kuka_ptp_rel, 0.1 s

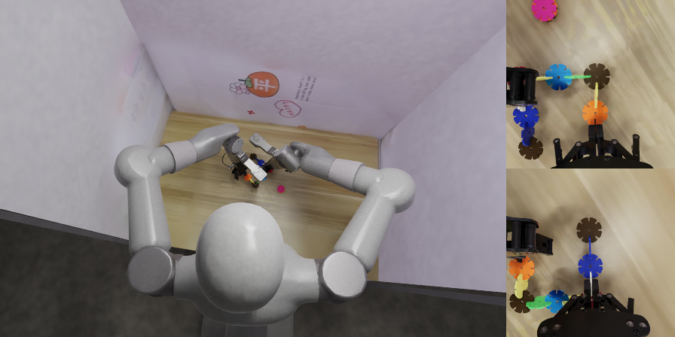R joints 82 32 -114 -90 94 39 -11, 446 -58 55, 22 29 -93, 78 -62 0, 1. L joints -86 15 121 -70 -27 4 -56, 410 36 53, -15 -19 -97, -78 63 0, 1. Camera 18 -10 1261, 32 1 -95, 3 -100 0

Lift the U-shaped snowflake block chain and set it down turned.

R: PTP_REL {A1 0.58, A2 -0.48, A3 -1.00, A4 1.54, A5 -3.41, A6 -0.16, A7 4.82}
R: GRIP(0.0)
L: PTP_REL {A1 0.25, A2 -0.05, A3 -0.37, A4 -0.44, A5 -1.00, A6 2.84, A7 0.66}
L: GRIP(0.0)
